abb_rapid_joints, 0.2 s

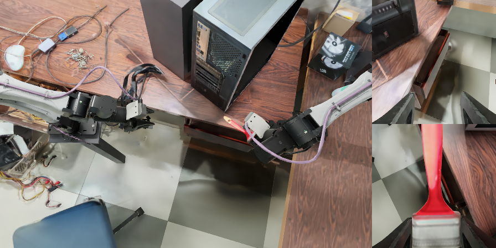R joints 122 75 57 -64 22 69, -69 -242 147, 26 30 -92, 78 -63 1, 43. L joints -95 62 26 9 -9 -6, -5 131 163, 7 -88 -46, -100 -9 2, 41. Camera -287 -6 979, 30 1 -95, 1 -100 -1
T_ROB_R: MoveAbsJ [122.0,75.1,56.9,-64.4,22.4,69.3], vmax, fine, tool0;
T_ROB_R: g_MoveTo 43.3;
T_ROB_L: MoveAbsJ [-95.2,62.1,25.5,8.9,-8.8,-5.5], vmax, fine, tool0;
T_ROB_L: g_MoveTo 41.3;

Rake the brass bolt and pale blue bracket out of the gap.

T_ROB_R: MoveAbsJ [110.0,81.6,62.2,-50.0,14.0,32.8], vmax, fine, tool0;
T_ROB_R: g_MoveTo 37.3;
T_ROB_L: MoveAbsJ [-95.4,60.2,23.3,11.2,-4.4,-2.1], vmax, fine, tool0;
T_ROB_L: g_MoveTo 40.0;
